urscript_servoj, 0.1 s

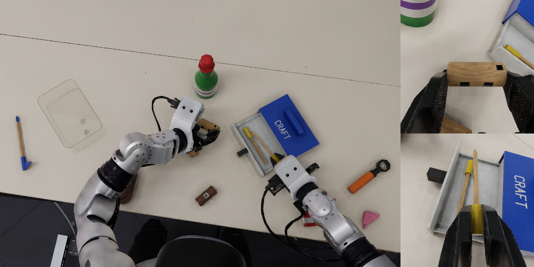R joints -22 -79 44 -21 51 6 3, 292 -138 50, 66 54 -52, 71 -67 21, 9. L joints -44 31 -25 -1 -87 58 30, 342 25 50, 51 -51 -69, -39 -85 34, 50. Camera 88 7 970, 25 3 -97, 14 -99 0
servoj([-0.3761, -1.3741, 0.7696, -0.3697, 0.8837, 0.1061, 0.0503]) # right
rq_move(226) # right
servoj([-0.7760, 0.5353, -0.4379, -0.0089, -1.5162, 1.0053, 0.5299]) # left
rq_move(100) # left

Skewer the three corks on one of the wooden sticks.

servoj([-0.3374, -1.4374, 0.7546, -0.3376, 0.7220, -0.0982, 0.1433]) # right
rq_move(255) # right
servoj([-0.7169, 0.6258, -0.4330, -0.0312, -1.4211, 0.9590, 0.1778]) # left
rq_move(228) # left
